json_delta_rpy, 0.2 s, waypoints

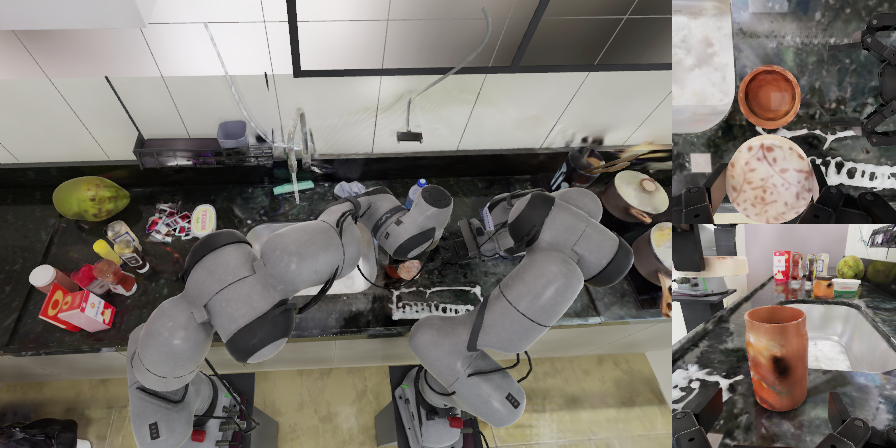R 391 -346 63, -7 96 -27, 100 7 0, 88. L 320 -277 162, 0 -1 -100, 0 -100 1, 71. Camera -146 -29 1158, 53 -4 -85, -5 -100 1

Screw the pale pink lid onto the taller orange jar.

{"right": {"position": {"x": -0.8, "y": -1.0, "z": 0.6}, "rotation": {"roll": -0.1, "pitch": 0.0, "yaw": -0.1}}, "left": {"position": {"x": 1.1, "y": 2.2, "z": -5.4}, "rotation": {"roll": 0.9, "pitch": 0.3, "yaw": 0.7}, "grip": 0.35}}
